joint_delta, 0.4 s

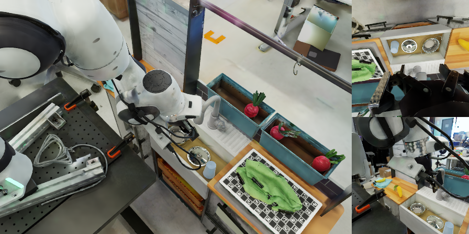R joints -38 36 14 -134 3 184 -27, 520 -206 169, 29 0 -96, 6 100 2, 85. Camera 145 -595 1044, 36 42 -83, 75 -66 -1

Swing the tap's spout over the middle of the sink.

done
